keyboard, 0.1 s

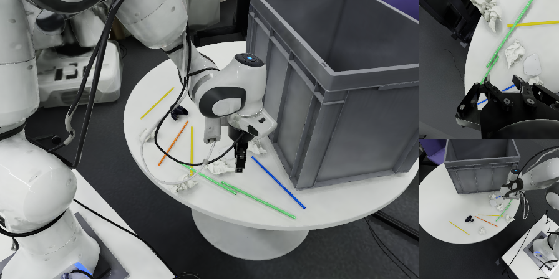R 81 674 620, 0 100 0, 3 0 100, 62. Camera 773, -1 68 73, 100 1 0

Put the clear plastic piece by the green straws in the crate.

> a15 f2 w16 q6 z25
